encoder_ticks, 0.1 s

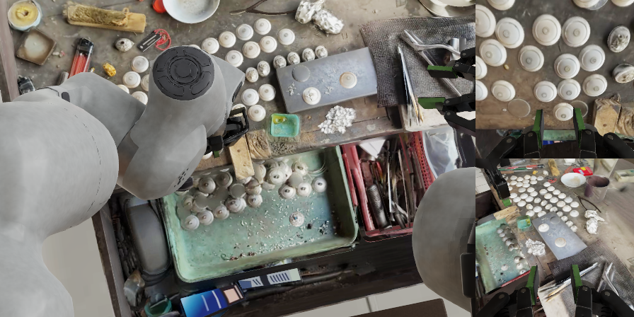R joints 57 29 -78 -147 90 96 -151, 450 -276 118, 32 77 -55, 92 -38 0, 44. L joints -13 18 -16 -142 12 159 -50, 407 66 11, 0 0 -100, 19 -98 0, 40. Camera 118 30 1101, 24 -2 -97, -8 -100 0
2697,2382,1161,377,3071,3142,329,44,1898,2254,1871,434,2187,3851,1484,40

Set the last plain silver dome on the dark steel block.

2695,2383,1163,379,3070,3142,330,44,1896,2261,1871,445,2188,3849,1482,40
